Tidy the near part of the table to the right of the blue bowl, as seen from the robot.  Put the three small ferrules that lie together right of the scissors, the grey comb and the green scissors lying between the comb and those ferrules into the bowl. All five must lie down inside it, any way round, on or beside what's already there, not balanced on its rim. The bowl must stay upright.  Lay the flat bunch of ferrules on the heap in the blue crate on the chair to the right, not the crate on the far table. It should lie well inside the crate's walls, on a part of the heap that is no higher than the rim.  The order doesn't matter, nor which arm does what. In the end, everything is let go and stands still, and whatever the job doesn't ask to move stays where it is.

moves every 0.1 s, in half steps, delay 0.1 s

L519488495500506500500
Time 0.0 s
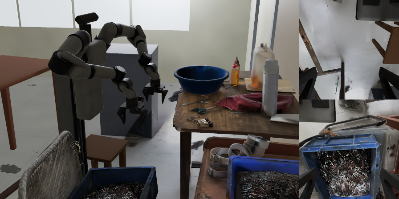C520 R477668634503600499595497468089e406583601 L506672722499600503406498533089e475584789

R501498497 L536476489502512499500
R503498497 L575460478503520497488
L599448467502528495489
L620448462504534492486e533488462
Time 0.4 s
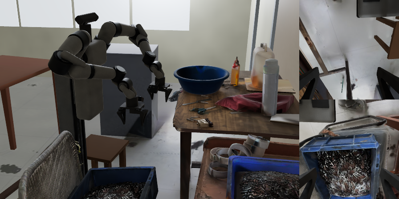C520 R477668634503600499595497468089e406583601 L516668720499600505409497542080e478582786

L624456460504536494491e538498454
L629466456504538494486
L628474454502538495491
L623494456503538497487
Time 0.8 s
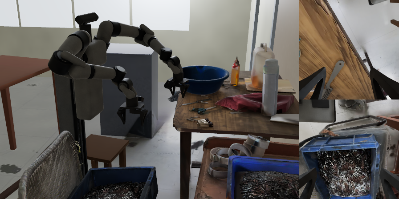C520 R477668634503600499595497468089e406583601 L539661713505600507421499561063e484582779

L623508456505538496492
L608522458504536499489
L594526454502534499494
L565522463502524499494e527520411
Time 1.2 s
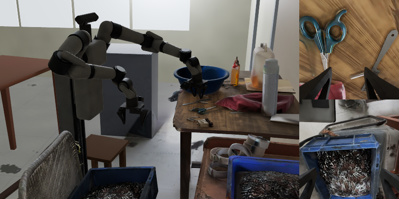C520 R477668634503600499595497468089e406583601 L568660706512599507442501581044e495592762

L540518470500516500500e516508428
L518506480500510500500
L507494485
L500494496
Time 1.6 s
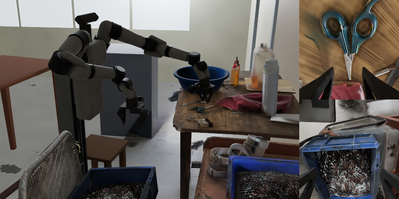C520 R477668634503600499595497468089e406583601 L575664702511599508450499586040e498595750

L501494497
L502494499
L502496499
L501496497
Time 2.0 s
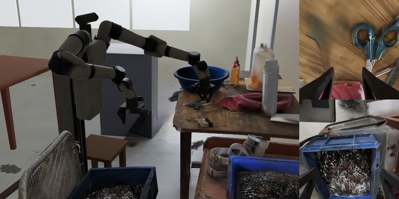C520 R477668634503600499595497468089e406583601 L576664702511599508450499586040e498595750

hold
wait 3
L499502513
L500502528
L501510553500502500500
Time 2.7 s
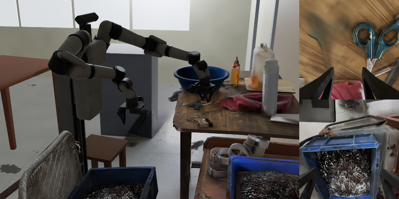C520 R477668634503600499595497468089e406583601 L576663702512599508450499587040e498594750

L500520568
L497538561
L493554545499500503500
L491552522
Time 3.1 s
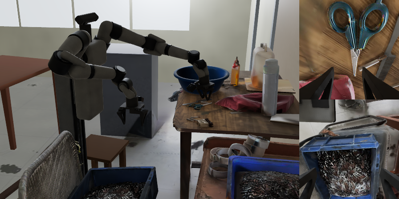C520 R477668634503600499595497468089e406583601 L577666713514599507451500587040e497594756

L493544511
L496530508
L496520501
L497514499
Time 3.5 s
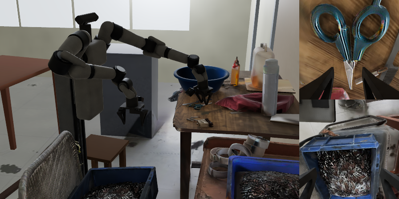C520 R477668634503600499595497468089e406583601 L576672715513599507452500588040e497597756

L498514501
L497516503
L497516503
L497510503
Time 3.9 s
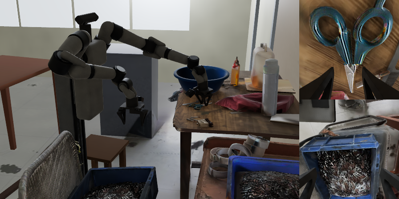C520 R477668634503600499595497468089e406583601 L576674715513599507452500588040e497598756

L497504503
L499504503500500500460
L499504503500500500460
L499504503500500500476
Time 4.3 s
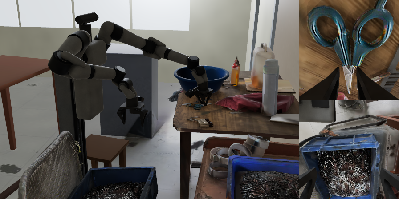C520 R477668634503600499595497468089e406583601 L576674715513599507452500588021e497598756

L499504503501500502483
L500504504501500502483
L499504503500500500483
L499502503
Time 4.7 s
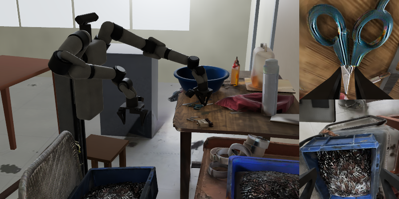C520 R477668634503600499595497468089e406583601 L576674715513599507452500588018e497598756

hold
hold
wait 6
L500500500500516500490
L500496500500534500490
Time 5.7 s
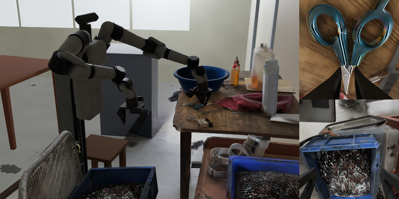C520 R477668634503600499595497468089e406583601 L576674715513599507452500588018e497598756

L501478504500522500490
L503458501
L503424501498494501490
L505398507499490498490
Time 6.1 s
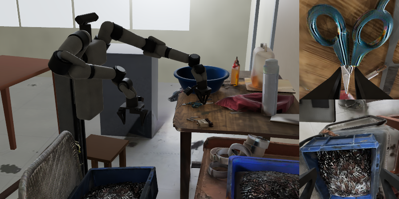C520 R477668634503600499595497468089e406583601 L575671715513599505465500594018e497596756

L507378514499488496490
L505370519499486498490
L505378547499472498490
L502388568499462496490
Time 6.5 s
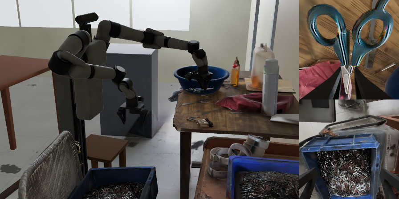C520 R477668634503600499595497468089e406583601 L575649719513599505455501589018e494585762

L498420603499452496490
L496442621497444497490
L495464630497440497490
L494478628499440496490e456462542
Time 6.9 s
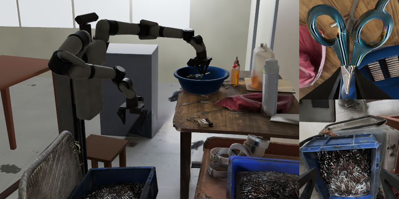C520 R477668634503600499595497468089e406583601 L575635735513599507431504572018e488576772

L493490624498442494490e461468534
L498492620497442493490
L499504624497444493490
L497520618497446493490
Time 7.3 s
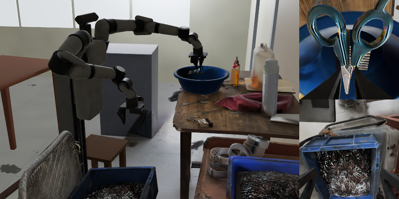C520 R477668634503600499595497468089e406583601 L573635765511599513405507532018e480571780

L494554609497454497490
L491578602497460499490
L493598573498474501490
L497606548498484501490
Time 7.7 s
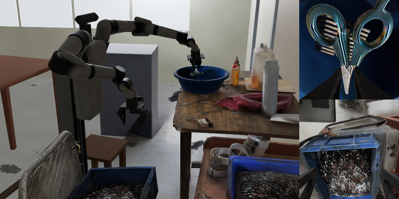C520 R477668634503600499595497468089e406583601 L573646786511598516401510502018e479574783

L499600530498490501490
L500590513
L504564500497498499490
L506542498
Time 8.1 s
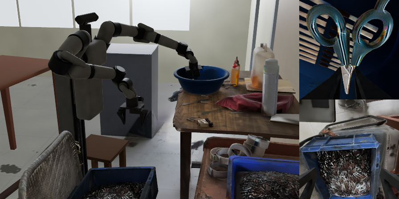C520 R477668634503600499595497468089e406583601 L571664794509598517401509495018e482582783

L509516495497500499514
L509502495497500499514
L506496493497500499512
L505496492
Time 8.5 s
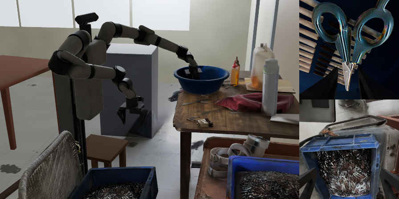C520 R477668634503600499595497468089e406583601 L571670795508598516401509494030e483585782

L506496493
L506496493
L504498494
L503498497
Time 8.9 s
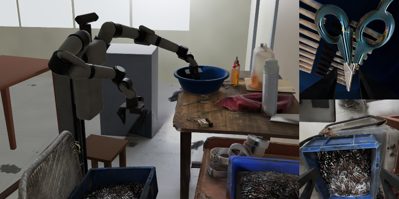C520 R477668634503600499595497468089e406583601 L572669794509598516401510494030e483585782

hold
hold
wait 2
L499480496
L498460494
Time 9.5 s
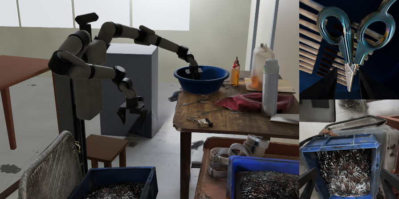C520 R477668634503600499595497468089e406583601 L572669794509598515401510494030e483584782

L496424482500504500500
L492404473498506501500
L489392453497514499500
L485392442498518501500
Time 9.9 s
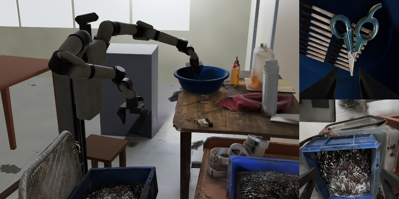C520 R477668634503600499595497468089e406583601 L572654788510598514401511499030e480577784

L477418415493532505500
L476440396491546505500
L469468383493556509500
L465484378492558512500
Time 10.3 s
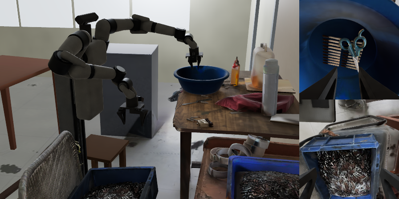C520 R477668634503600499595497468089e406583601 L569637770512599507404510525030e476569785

L467496378492560512506
L468504369492564512506
L471522370494566513506
L468542375497564514500
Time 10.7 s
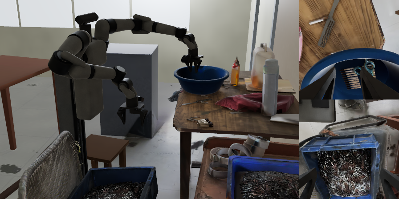C520 R477668634503600499595497468089e406583601 L563636745505600497423506564036e479571782

L472582402501556515500
L480606429502546512500
L487618464502528510500
L490614485500516506500
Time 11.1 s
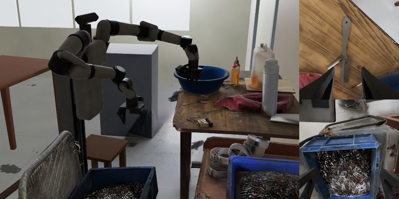C520 R477668634503600499595497468089e406583601 L558651726496600497452501588038e487579774

L497582499501506502500
L500554504
L501524502
L500508500
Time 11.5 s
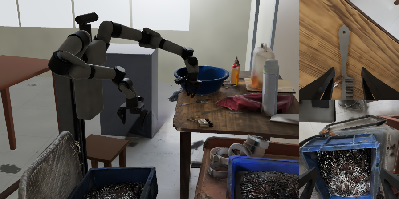C520 R477668634503600499595497468089e406583601 L557665725493600498456499590038e490587771

hold
hold
L501504502
hold
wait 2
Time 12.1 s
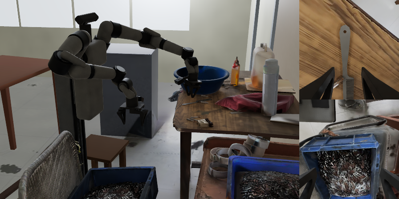C520 R477668634503600499595497468089e406583601 L558665725494600498456500590038e490587771

hold
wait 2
L500510500
L502520499
L504532499
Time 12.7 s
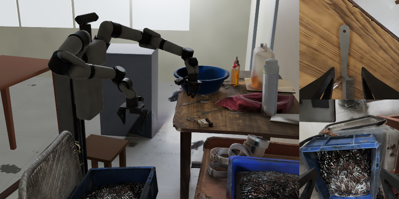C520 R477668634503600499595497468089e406583601 L558666725494600498456500590038e491588771

L503538497
L501532497
L499524498
L502514499
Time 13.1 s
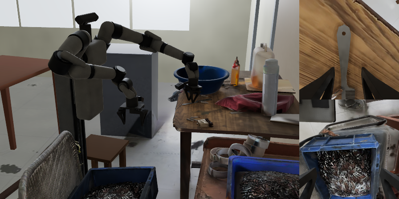C520 R477668634503600499595497468089e406583601 L559673726494600498456499590038e492591770

L502508499
L499506498
L499506496
L499506498
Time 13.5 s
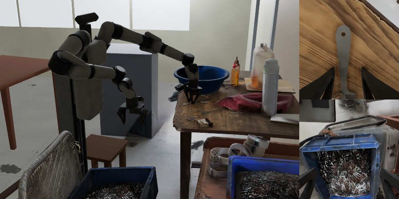C520 R477668634503600499595497468089e406583601 L559675726494600498456499590038e492593769

L499506498
L499504498
hold
L499504498498500501462
L499504498498500501462
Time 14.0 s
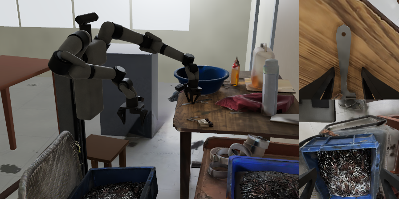C520 R477668634503600499595497468089e406583601 L559675725494600497456500590031e492593769

L497502503501500502478
L498502505503500501482
L499500503500500500482
L500500500500500500482
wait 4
L501496502500482500490
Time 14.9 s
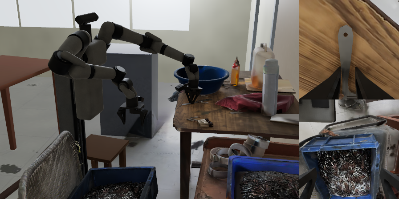C520 R477668634503600499595497468089e406583601 L559675725494600497457501590020e492593769

L501494502500464500490
L494476496500474500490
L489460487500492500490
L485430465
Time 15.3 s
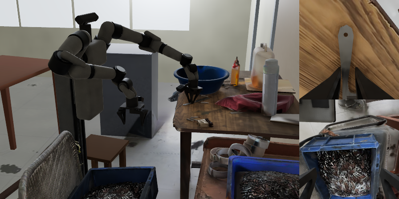C520 R477668634503600499595497468089e406583601 L558675725495600497443500582020e491590771

L480410448
L473396433
L468394431
L477386455497488499490
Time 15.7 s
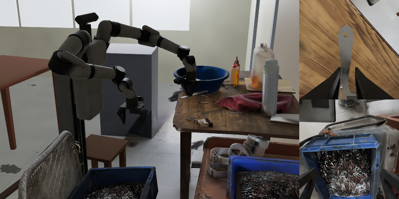C520 R477668634503600499595497468089e406583601 L554659715495600496442500582020e489582772

L491376482496474500490
L526404548495458498490
L549438593493450498490
L559472619492446501490
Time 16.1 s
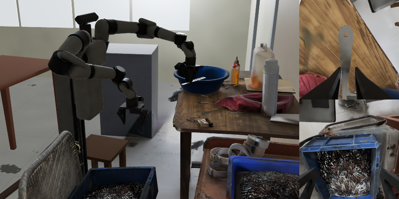C520 R477668634503600499595497468089e406583601 L555639715497600492427503569020e485574775

L563486624494448500490
L560496614493452498490
L560498610490454497490
L559506612490454497490
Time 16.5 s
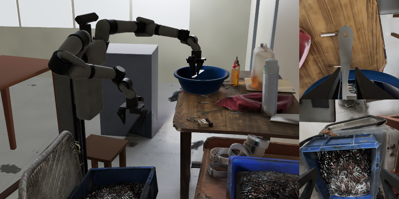C520 R477668634503600499595497468089e406583601 L567637740500599488408505539020e482573779

L560512614492452496490
L557528607494456496490
L559538600494460496490
L548572576495472498490
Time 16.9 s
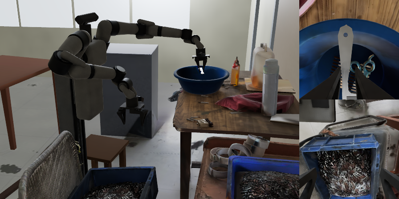C520 R477668634503600499595497468089e406583601 L579640765508599485401509505020e485578779

L537598559497482499490
L525608531498490501490
L516602513496494501490
L512572498
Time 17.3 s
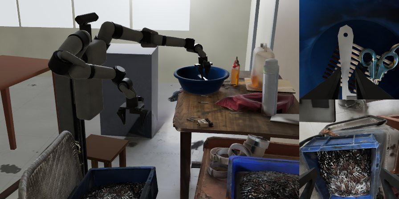C520 R477668634503600499595497468089e406583601 L586658779511598485401510491020e492589772

L506552493
L503524490500502500514
L503506490500502500514
L504494494499500498512
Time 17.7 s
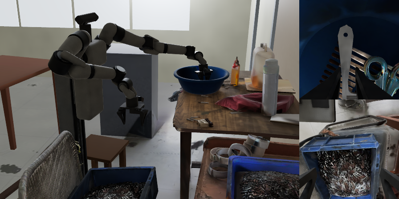C520 R477668634503600499595497468089e406583601 L587668779511598485401510491025e494597769

L507488495
L502492495
L506490500
L504490500
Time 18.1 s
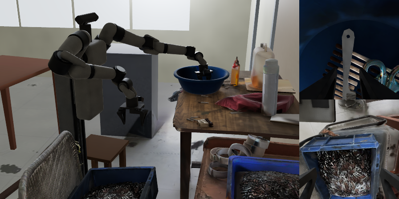C520 R477668634503600499595497468089e406583601 L587668778511598485401510491032e494596769

L502496499
hold
hold
hold
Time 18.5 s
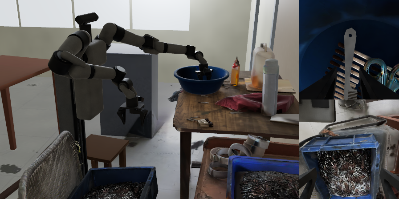C520 R477668634503600499595497468089e406583601 L587667779511598485401510491032e494596769

hold
L499480496
L498462494500502500500
L500420483499506498500
L497392474501508497500
L491380448504518499500
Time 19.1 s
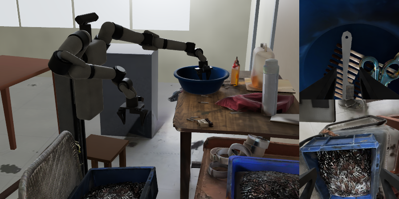C520 R477668634503600499595497468089e406583601 L586659776510598485401509494032e493589770

L485382426502528499500
L473414404504542500500
L467444393507552502500
L460472382510560503500
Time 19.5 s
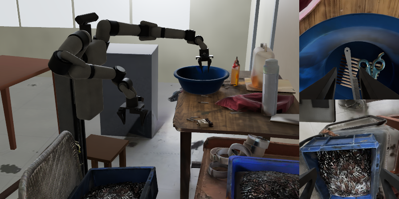C520 R477668634503600499595497468089e406583601 L583639760508599486402510516032e488577773

L458482377510562503500
L458492370511566502495
L461498372513566500494
L459512372512560498495
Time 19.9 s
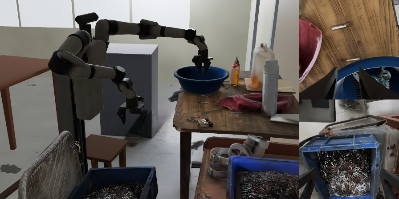C520 R477668634503600499595497468089e406583601 L576636739502599489415507552030e488575771

L459522372510558498500
L460532376510552498500
L461540378507546497500
L457554379507542497500
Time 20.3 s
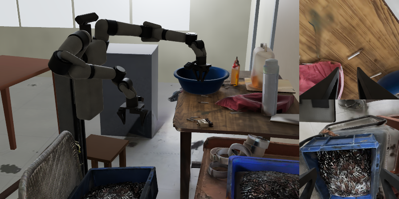C520 R477668634503600499595497468089e406583601 L568640711501600496444504583025e493578762

L459564383506538498500
L459570385504532499500
L462572386504528499500e515530426
L465570400504522499500e511530426
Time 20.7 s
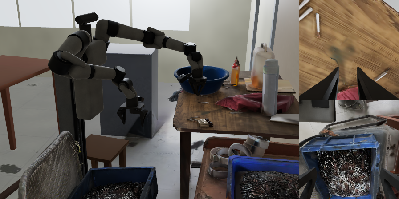C520 R477668634503600499595497468089e406583601 L561652688503600500466501594025e497585751

L472562412504518499500
L481542437499512498500
L486532456500508500500
L494518483
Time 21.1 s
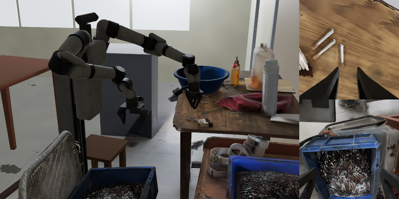C520 R477668634503600499595497468089e406583601 L555663673504600501476500597025e498590740

L498508494
hold
hold
L501510497
L502520495
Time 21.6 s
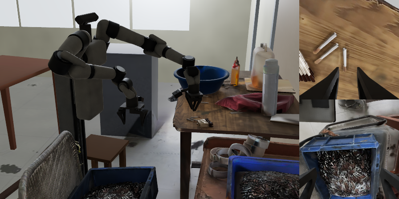C520 R477668634503600499595497468089e406583601 L555665672504600501477500597025e498591738

L504534492
L504540492
L502534493
L497528493
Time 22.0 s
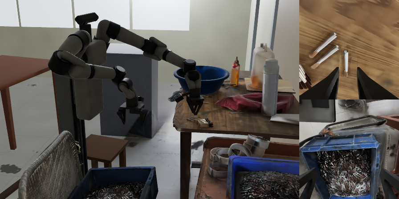C520 R477668634503600499595497468089e406583601 L557671672504600502477499597025e498594735

L497516493
L499510496
L499508498
L499508498
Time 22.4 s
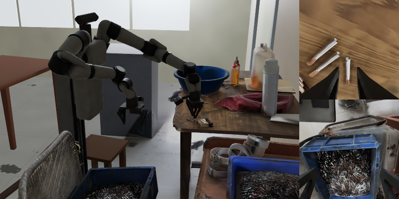C520 R477668634503600499595497468089e406583601 L557674671504600502477499597025e498596733

L499508498
L499508498
L499504498
L499500498
